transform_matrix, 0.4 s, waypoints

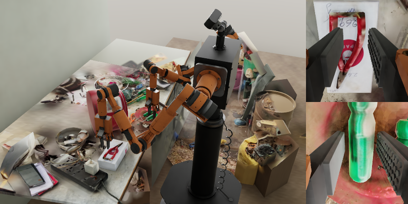R 373 -18 75, 2 5 -100, 94 -34 0, 32. L 472 400 139, 2 1 -100, 100 5 2, 26. Camera -250 1517 1313, 31 -77 -56, -93 -37 0
right matrix: 0.342 0.939 0.018 0.373 0.938 -0.343 0.046 -0.018 0.049 0.001 -0.999 0.075; gripper: 0.032
left matrix: -0.054 0.998 0.016 0.472 0.999 0.054 0.007 0.400 0.006 0.017 -1.000 0.139; gripper: 0.026

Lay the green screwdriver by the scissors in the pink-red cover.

right matrix: 0.343 0.939 0.014 0.374 0.939 -0.343 0.024 -0.038 0.028 0.005 -1.000 0.123; gripper: 0.034
left matrix: -0.054 0.998 0.017 0.472 0.999 0.054 0.007 0.400 0.006 0.018 -1.000 0.139
